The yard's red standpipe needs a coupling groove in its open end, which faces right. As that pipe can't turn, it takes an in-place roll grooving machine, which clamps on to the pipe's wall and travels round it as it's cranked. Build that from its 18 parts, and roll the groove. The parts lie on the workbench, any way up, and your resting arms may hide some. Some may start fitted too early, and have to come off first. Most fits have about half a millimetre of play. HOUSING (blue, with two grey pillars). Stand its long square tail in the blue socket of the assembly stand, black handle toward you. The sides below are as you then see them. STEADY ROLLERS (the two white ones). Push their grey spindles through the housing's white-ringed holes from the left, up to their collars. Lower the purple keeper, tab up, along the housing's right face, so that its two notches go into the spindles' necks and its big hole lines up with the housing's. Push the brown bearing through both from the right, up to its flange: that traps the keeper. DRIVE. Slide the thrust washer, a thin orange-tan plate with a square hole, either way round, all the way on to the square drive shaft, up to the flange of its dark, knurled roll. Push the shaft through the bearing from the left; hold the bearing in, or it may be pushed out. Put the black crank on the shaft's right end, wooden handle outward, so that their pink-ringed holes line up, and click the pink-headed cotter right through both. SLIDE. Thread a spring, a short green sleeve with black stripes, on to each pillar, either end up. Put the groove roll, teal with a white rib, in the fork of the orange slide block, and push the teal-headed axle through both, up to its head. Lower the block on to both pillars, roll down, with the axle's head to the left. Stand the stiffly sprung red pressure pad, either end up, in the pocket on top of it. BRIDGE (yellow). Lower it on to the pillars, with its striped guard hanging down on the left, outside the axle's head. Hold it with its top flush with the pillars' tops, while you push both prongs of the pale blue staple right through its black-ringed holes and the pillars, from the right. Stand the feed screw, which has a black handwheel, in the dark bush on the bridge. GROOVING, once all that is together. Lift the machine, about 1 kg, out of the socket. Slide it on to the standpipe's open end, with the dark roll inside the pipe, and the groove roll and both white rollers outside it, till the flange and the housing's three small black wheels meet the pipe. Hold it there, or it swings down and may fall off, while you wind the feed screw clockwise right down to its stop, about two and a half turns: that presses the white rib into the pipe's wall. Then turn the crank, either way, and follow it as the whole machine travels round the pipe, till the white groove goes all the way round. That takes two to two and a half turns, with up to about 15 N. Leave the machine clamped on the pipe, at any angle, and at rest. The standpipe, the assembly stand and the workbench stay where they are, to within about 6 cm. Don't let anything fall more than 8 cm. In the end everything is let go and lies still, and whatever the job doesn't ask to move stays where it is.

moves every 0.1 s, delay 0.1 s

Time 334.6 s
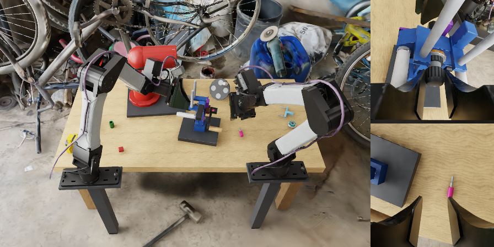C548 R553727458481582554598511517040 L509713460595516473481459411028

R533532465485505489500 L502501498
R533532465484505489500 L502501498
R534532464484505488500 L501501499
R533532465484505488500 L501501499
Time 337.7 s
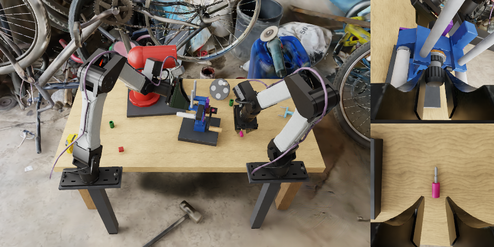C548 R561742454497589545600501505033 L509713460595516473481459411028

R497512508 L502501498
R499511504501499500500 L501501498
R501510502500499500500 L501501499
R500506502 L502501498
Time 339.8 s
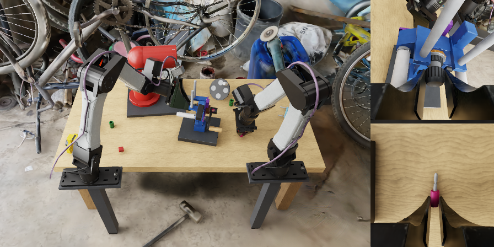C548 R561747455497590544600501506012 L509713460595516473481459411028

R499500500500500500489 L501501498
L502501498
L501501498
L501501499
L502501499
L502501498
L502501498
L501501498
L501501499
L502501498
L501501498
L501501499
L502501498
L502501498
R503497495497500499490 L501501499
R505494490495500498490 L501501498
R506489489495500497490 L501501498
R505483489495500498490 L502501498
R503477488495501499490 L502501498
R501472488495503501490 L501501498
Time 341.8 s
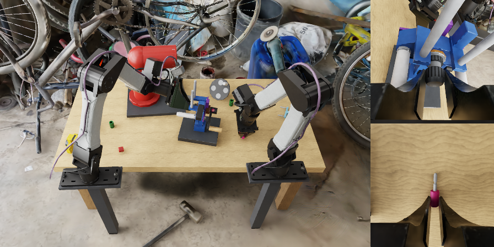C548 R562745452499592540600498506012 L509713460595516473481459411028

R491463478493509509490 L501501499
R483456465491515517490 L501501498
R467453453489522530490 L502501498
R455455443486527540490 L501501499
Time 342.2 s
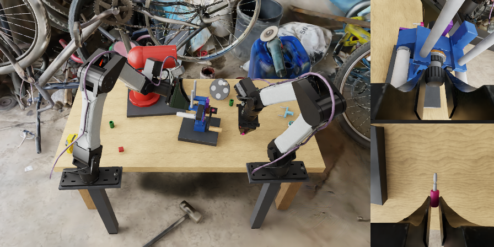C548 R556731445486591539598518492012 L509713460595516473481459411028

R449455445480528546490 L501501499
R450456449475527548490 L502501498
R452453462469524547490 L502501498
R451446473468521547490 L501501499
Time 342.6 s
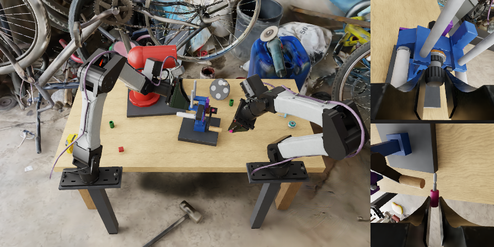C548 R543718436458584535578553467012 L509713460595516473481459411028

R452438491468517544490 L501501499
R453427507472515543490 L502501498
R461433526479511537490 L502501498
R468447534484507531490 L501501499
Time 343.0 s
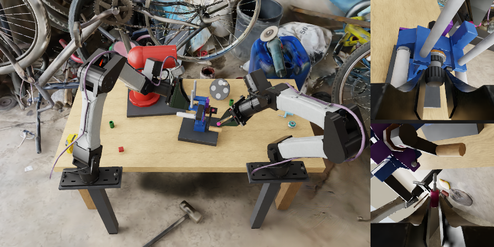C548 R530703437434571523546563438012 L509713460595516473481459411028

R482473531491504521490 L501501499
R490488526498501514490 L502501498
R496492517502500509490 L501501498
R498498511501499506490 L501501499
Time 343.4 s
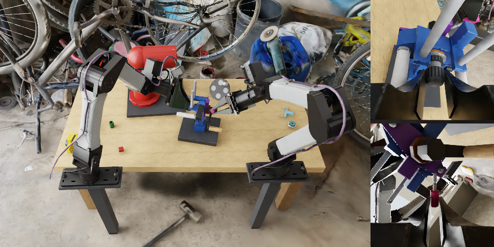C548 R528704446428566519534558426012 L509713460595516473481459411028

R498495504501498504490 L501501499
R498493501502498504490 L502501498
R497490500503498504490 L502501498
R497489500503498504490 L501501498
